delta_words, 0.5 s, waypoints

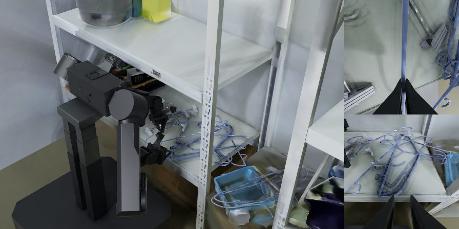R -22 1298 1485, 64 41 65, 72 0 -70, 23. L -53 1358 1714, 20 96 -21, 49 -29 -82, 5. Camera 1410, 0 59 81, 100 0 0

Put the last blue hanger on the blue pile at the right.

R right 0 tipaway 0 open 1 L right 73 up 9 near 41 tipaway 1 ccw 3 tipleft 4 close 5
